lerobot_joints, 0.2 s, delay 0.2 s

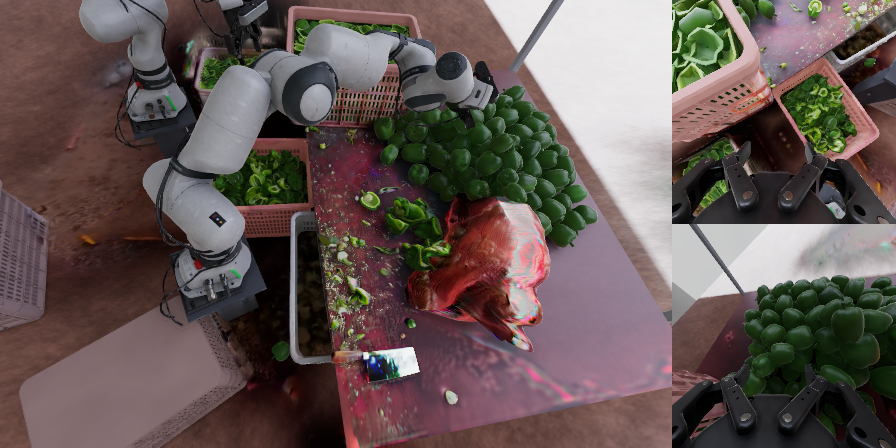R joints 23 46 -25 -76 48 157 -15, 890 -310 613, 67 13 -73, -11 -95 -28, 89. L joints 110 52 -136 -161 36 128 -1, 322 190 621, 14 -21 -97, -82 -57 0, 89. Camera 68 -814 1302, 29 38 -88, 88 -46 9
{"right_j1.pos": 23.3, "right_j2.pos": 45.8, "right_j3.pos": -24.6, "right_j4.pos": -76.4, "right_j5.pos": 48.3, "right_j6.pos": 157.5, "right_j7.pos": -14.6, "right_grip.pos": 100, "left_j1.pos": 110.1, "left_j2.pos": 51.9, "left_j3.pos": -136.4, "left_j4.pos": -160.8, "left_j5.pos": 36.4, "left_j6.pos": 127.8, "left_j7.pos": -1.2, "left_grip.pos": 100}

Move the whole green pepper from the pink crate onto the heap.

{"right_j1.pos": 27.3, "right_j2.pos": 28.4, "right_j3.pos": -22.4, "right_j4.pos": -98.3, "right_j5.pos": 45.7, "right_j6.pos": 158.2, "right_j7.pos": -24.7, "right_grip.pos": 100, "left_j1.pos": 110.1, "left_j2.pos": 51.9, "left_j3.pos": -136.4, "left_j4.pos": -160.8, "left_j5.pos": 36.4, "left_j6.pos": 127.8, "left_j7.pos": -1.2, "left_grip.pos": 100}
